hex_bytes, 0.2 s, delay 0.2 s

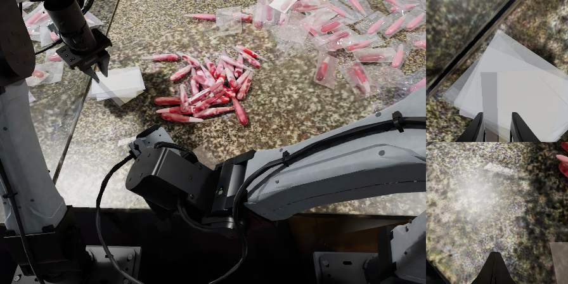R -106 483 243, -50 65 57, 75 0 66, 0. L -280 497 516, 3 100 4, 72 -5 69, 22. Camera 546, -1 84 54, 100 2 0

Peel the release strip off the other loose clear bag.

800800800800800800FFF8008037F57F9805803C67
